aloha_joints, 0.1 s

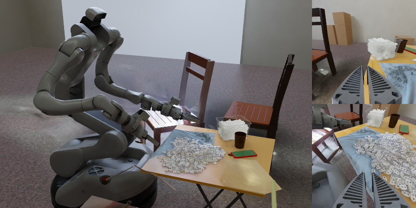R joints -76 -42 5 -130 9 -43 47, 406 -146 66, 41 58 -71, 82 -58 0, 20. L joints 77 -3 4 -107 -1 8 16, 537 268 51, 92 22 -32, 24 -97 0, 11. Base. Camera 955 -1607 854, -33 88 -34, 94 35 0
[1.352, -0.045, 0.065, -1.874, -0.019, 0.134, 0.285, 0.09, -1.320, -0.729, 0.087, -2.265, 0.149, -0.757, 0.816, 0.16, 0.000, 0.000, 0.000]

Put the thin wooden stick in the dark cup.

[1.352, -0.045, 0.065, -1.874, -0.019, 0.134, 0.284, 0.10, -1.319, -0.729, 0.086, -2.265, 0.149, -0.757, 0.815, 0.17, 0.010, -0.002, 0.000]
